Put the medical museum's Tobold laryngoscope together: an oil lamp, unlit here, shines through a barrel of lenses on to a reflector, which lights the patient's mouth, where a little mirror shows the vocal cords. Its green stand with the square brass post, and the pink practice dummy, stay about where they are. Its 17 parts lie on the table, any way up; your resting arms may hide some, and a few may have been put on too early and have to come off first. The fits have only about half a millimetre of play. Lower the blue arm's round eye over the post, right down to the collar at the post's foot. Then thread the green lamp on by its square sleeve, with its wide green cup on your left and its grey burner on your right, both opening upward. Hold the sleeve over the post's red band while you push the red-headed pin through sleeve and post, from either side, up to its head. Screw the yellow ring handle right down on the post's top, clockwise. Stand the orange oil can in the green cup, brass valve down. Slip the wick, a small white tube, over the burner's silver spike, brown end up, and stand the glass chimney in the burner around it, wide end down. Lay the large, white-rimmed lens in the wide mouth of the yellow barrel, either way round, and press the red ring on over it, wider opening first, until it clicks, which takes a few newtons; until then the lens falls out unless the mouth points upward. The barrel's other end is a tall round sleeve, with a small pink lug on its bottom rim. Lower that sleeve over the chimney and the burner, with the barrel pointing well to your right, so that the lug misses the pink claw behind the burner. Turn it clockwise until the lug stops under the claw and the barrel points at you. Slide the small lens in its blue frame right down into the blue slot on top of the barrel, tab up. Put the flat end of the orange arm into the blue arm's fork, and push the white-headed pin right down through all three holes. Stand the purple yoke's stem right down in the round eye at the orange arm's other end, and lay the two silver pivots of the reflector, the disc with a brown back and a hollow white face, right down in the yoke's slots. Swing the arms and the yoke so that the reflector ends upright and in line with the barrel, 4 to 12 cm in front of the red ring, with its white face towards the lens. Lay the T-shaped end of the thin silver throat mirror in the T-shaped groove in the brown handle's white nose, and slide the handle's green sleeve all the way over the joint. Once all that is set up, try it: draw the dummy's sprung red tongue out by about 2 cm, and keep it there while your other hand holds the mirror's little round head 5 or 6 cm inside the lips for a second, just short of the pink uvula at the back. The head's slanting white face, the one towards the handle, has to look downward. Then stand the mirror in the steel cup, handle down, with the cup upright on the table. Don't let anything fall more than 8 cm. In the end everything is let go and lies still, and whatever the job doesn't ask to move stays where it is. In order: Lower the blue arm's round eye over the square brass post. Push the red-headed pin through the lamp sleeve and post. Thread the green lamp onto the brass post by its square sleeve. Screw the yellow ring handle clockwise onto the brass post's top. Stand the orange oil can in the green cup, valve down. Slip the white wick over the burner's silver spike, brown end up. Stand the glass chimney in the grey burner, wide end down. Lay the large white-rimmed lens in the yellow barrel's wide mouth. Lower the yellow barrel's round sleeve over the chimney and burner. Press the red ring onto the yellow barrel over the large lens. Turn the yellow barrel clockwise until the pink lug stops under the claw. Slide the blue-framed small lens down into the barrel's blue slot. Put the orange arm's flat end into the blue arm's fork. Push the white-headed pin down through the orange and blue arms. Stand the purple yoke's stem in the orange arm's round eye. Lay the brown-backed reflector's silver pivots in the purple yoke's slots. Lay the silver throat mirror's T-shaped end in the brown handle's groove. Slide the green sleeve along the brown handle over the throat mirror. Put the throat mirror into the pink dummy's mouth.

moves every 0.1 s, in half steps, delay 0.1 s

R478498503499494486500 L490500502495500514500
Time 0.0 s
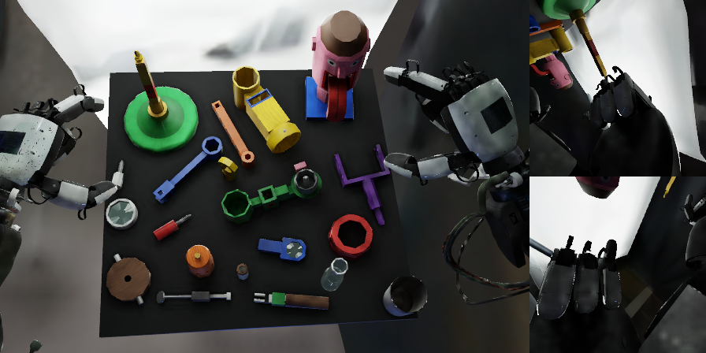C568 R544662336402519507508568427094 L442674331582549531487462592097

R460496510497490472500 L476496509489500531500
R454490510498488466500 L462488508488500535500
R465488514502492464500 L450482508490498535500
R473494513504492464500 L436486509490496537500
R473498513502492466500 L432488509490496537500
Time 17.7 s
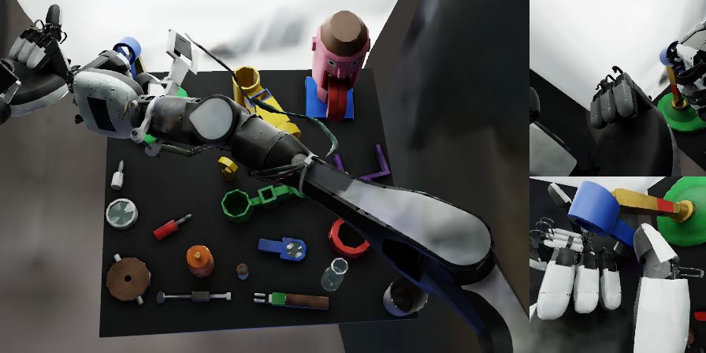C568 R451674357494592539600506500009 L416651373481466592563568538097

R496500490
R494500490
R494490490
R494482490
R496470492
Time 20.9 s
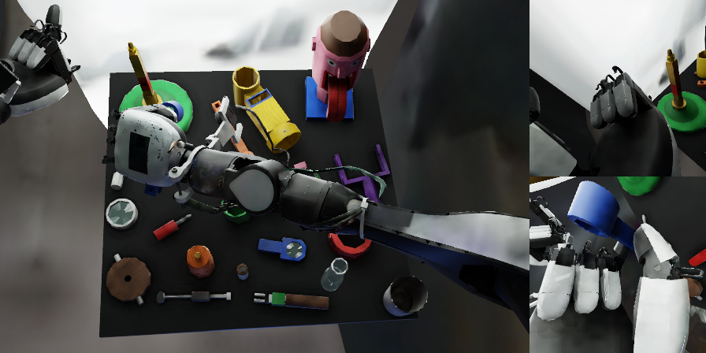C568 R463685335480598507595521476009 L416651373481466592563568538097

R501562478486512505494
R501570478486516509494
R503554486494510504494
R501548488
R498542496
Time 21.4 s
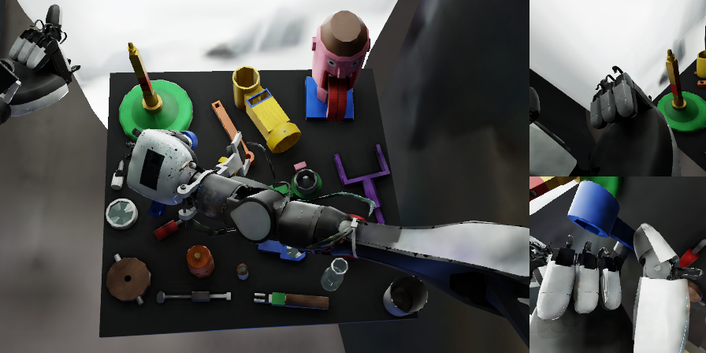C568 R464699330475597498590522463009 L416651373481466592563568538097

R502538508514500493494
R507536514523498487494
R500524504514500493494
R502524502514500491494
R506530502516500489494
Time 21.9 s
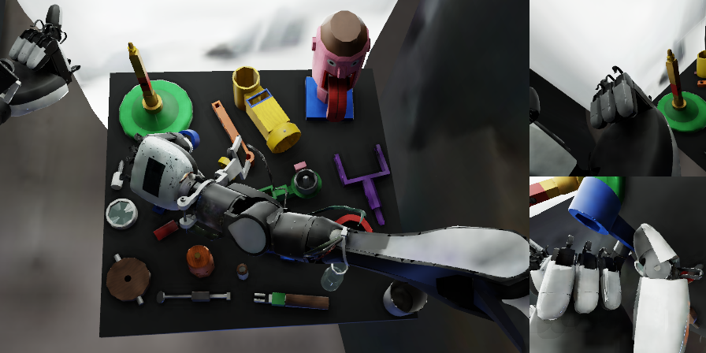C568 R465703334478597509591524465009 L416651373481466592563568538097

R508534502514500489494
R508532498506500492494
R508532496506498492494
R510532498510498490494
R510536498511498487494
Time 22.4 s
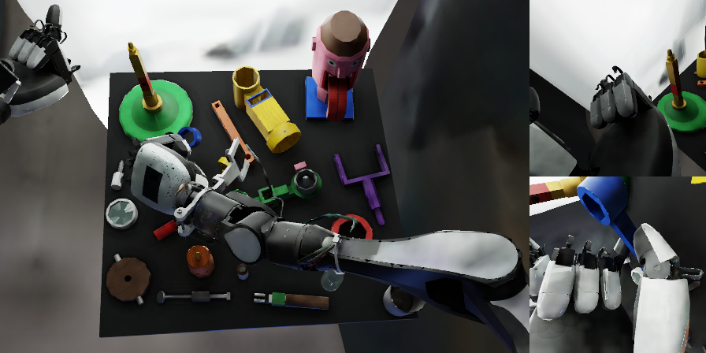C568 R465705336484596523592523468009 L416651373481466592563568538097

R510536498512500489494
R510534494508500492494
R508530492502500494524
R506526490498500496524
R506522490496498496517
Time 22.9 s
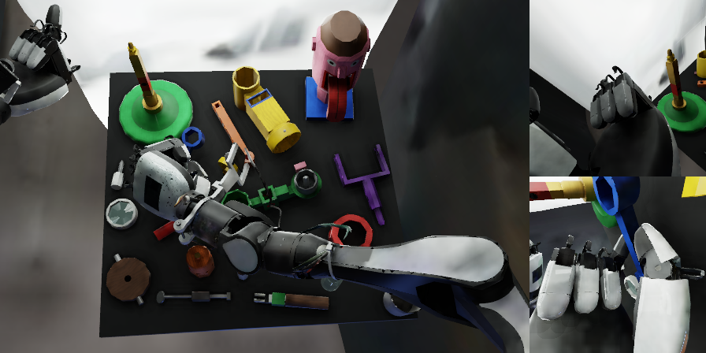C568 R466708337488594531593522469013 L416651373481466592563568538097

R500512492498498498511
R500506496498500498508
R500504498498500500506
R500502498498500500505
R500500500502500498505
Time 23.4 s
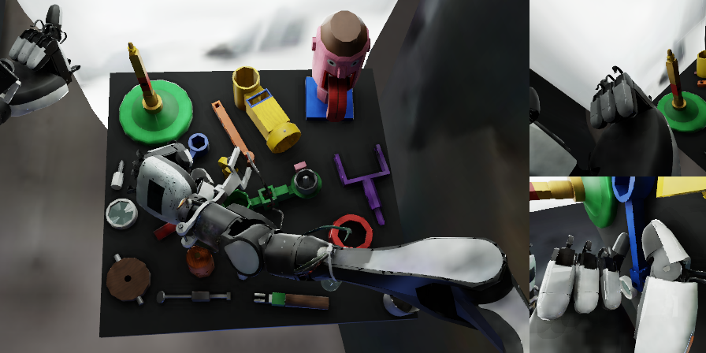C568 R466710336490595530593520469022 L416651373481466592563568538097

R500502498500500500505
hold
hold
hold
hold
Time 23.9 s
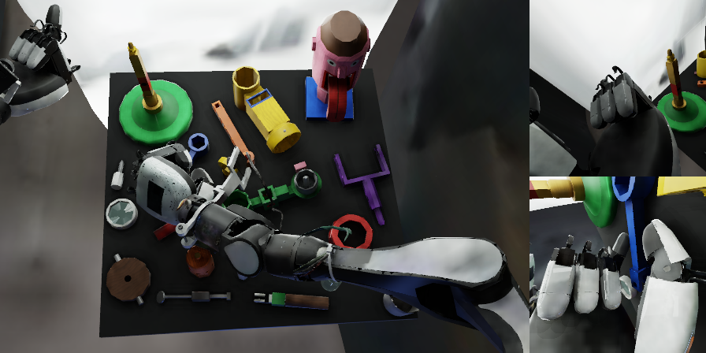C568 R466710336490595530593520470023 L416651373481466592563568538097

R500502506496506494500
R501504512493510486500
R494504510489514486500
R494506510487516489500
R492506508487516489500
R492506508487516489500
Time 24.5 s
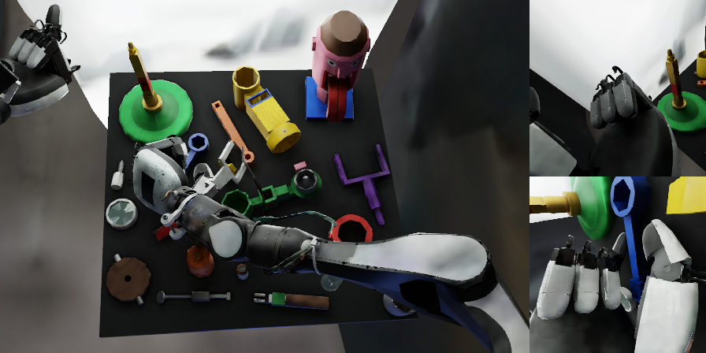C568 R468711339504596528592507462023 L416651373481466592563568538097

R492504502490510494500
R490502496494506502474
R494502498498502502474
R496500498500500500486
R498500500500500500494
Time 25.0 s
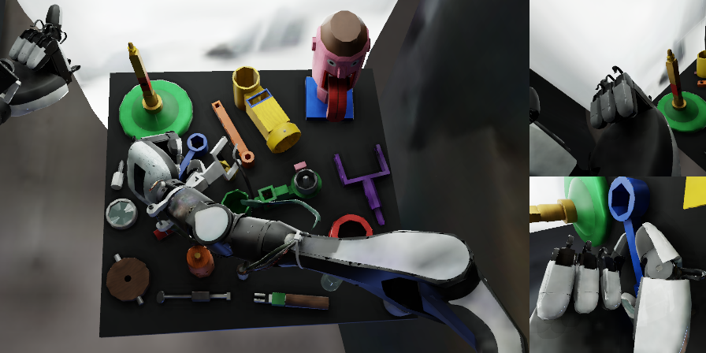C568 R467712340511597523589500455010 L416651373481466592563568538097

R500500500500500500494
R500500500500500500494
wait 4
R500468500
R502438500
R498410504501492514494
R501392514505486524494
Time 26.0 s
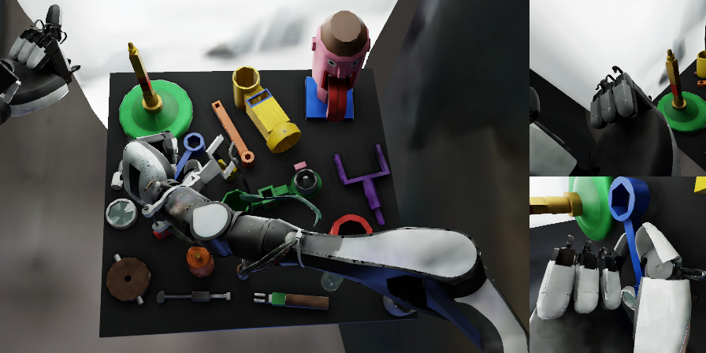C568 R465706338510597522591500458010 L416651373481466592563568538097

R517386519511478522494
R527386519513476519494
R531388527513474511494
R532390535514470503494
R521390529502472504494
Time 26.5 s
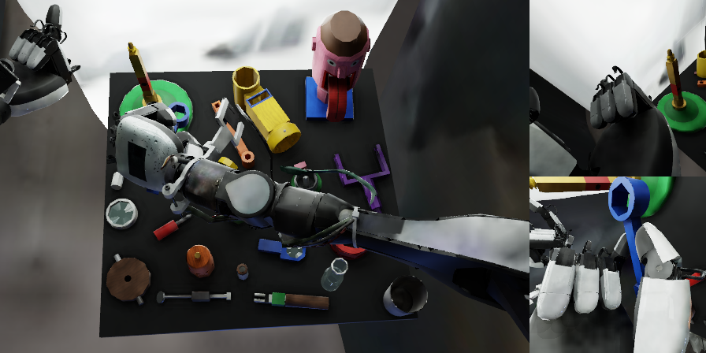C568 R465681339489596527597516480010 L416651373481466592563568538097

R515388525496476500494
R494388544507480484494
R468392553507486478494
R450420554511494479494
R437454533507498486494
